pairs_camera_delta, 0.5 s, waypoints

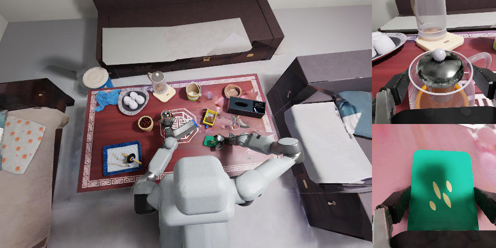R 214 148 1449, -62 12 77, 27 -89 36, 88. L -163 -80 1449, -19 -73 66, 98 -19 8, 81. Camera 1411, 0 -37 -93

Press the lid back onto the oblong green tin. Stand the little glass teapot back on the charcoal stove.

R: position x=-1 y=-10 z=-71 rotation rx=+0.1 ry=-3.4 rz=-8.5 grip=-41 | L: position x=-11 y=-26 z=-78 grip=-41
